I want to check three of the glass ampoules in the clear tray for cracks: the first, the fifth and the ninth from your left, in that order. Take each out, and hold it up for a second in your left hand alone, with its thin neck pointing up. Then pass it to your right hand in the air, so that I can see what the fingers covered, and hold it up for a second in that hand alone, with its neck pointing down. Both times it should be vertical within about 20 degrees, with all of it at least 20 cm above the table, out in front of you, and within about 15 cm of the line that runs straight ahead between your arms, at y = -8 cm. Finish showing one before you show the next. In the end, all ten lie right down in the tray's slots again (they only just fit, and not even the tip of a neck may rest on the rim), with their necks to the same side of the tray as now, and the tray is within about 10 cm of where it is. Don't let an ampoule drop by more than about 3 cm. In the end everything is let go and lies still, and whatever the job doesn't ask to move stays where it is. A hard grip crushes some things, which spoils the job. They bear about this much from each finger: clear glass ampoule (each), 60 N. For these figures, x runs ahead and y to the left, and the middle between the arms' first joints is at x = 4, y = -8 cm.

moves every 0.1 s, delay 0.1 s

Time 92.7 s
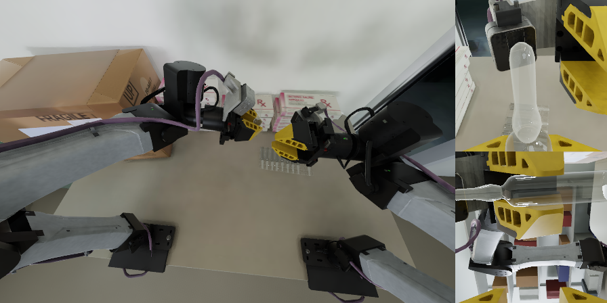C562 R524566292401500513499600495027 L520569305597526496496500400018

L502493501
L502493501
L503493501
L502494500
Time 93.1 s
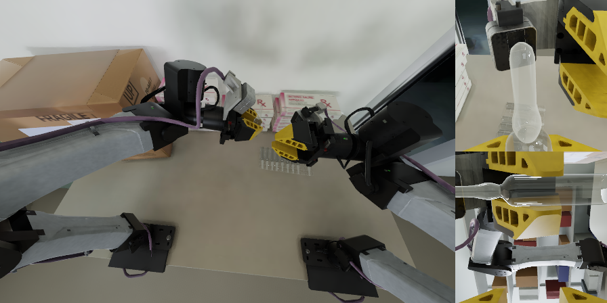C562 R524566292401500513499600495027 L521568305597525495495497400018

L501497500
hold
hold
hold
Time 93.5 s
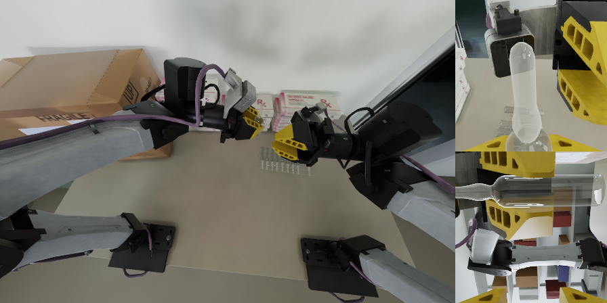C562 R524566292401500513499600495027 L521567305597525494494497400018

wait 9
L500499500507501499500
L500499501514501498500
L500499501529503495500
L500500501542504493500
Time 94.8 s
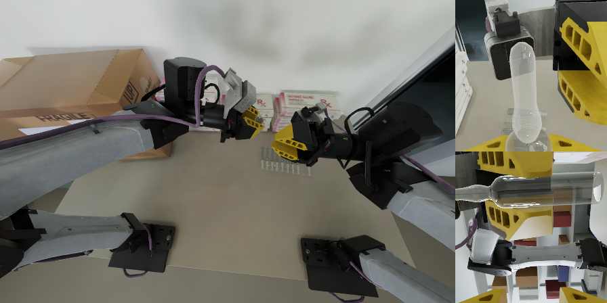C562 R524566292401500513499600495027 L521566305597524494493503400018

L498503500557505491500
R499500500 L498500500567506490500
R498500501 L498494500575507488500
R497499501 L498489499579507486500
